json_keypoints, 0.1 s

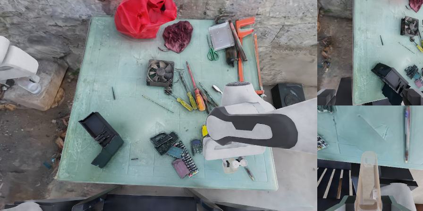R 222 -288 124, -70 -11 -71, 15 -99 0, 27. L 401 361 338, 0 -29 -96, 0 -96 29, 78. Camera 122 -39 860, 38 1 -92, 3 -100 0
{"right": {"points": [305.5, -275.4, 209.0, 218.0, -264.6, 124.2, 225.1, -311.4, 124.2]}, "left": {"points": [401.0, 395.9, 452.7, 401.0, 314.3, 352.0, 401.1, 408.1, 323.6]}}

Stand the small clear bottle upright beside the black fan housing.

{"right": {"points": [302.7, -273.0, 209.3, 215.6, -263.0, 124.4, 221.6, -306.3, 124.4]}, "left": {"points": [401.2, 395.8, 452.7, 401.0, 314.2, 352.0, 401.1, 408.0, 323.7]}}
